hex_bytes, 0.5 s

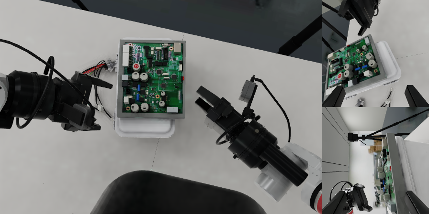R 91 873 179, -75 7 66, 5 100 -5, 86. L -132 843 157, 83 55 -7, -29 32 -90, 86. Camera 1075, 0 98 18, 100 0 0

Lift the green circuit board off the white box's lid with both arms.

8008008008008008000006F591D876992438F96000
